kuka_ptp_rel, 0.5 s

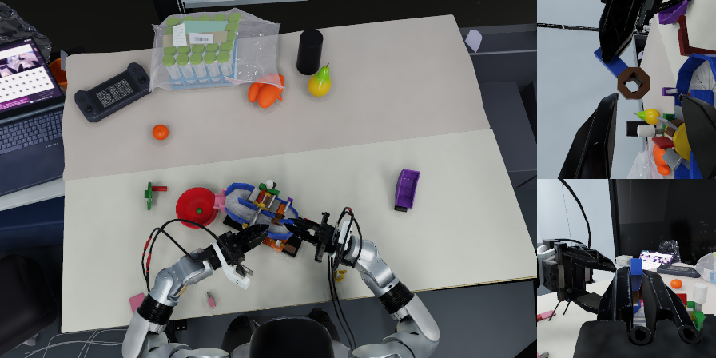R joints -23 -46 27 -15 60 -10 39, 278 -12 203, 33 90 27, 94 -32 -6, 7. L joints -17 54 -8 -24 22 -32 -23, 268 46 176, 47 -88 -11, -13 5 -99, 41. Camera 64 33 1021, 36 0 -93, -1 -100 -1

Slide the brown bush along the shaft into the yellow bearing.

R: PTP_REL {A1 -3.45, A2 -3.60, A3 2.58, A4 -10.12, A5 -0.42, A6 9.12, A7 -9.82}
R: GRIP(0.0)
L: PTP_REL {A1 26.45, A2 4.78, A3 23.40, A4 -9.82, A5 -32.93, A6 22.26, A7 -13.07}
L: GRIP(41.4)
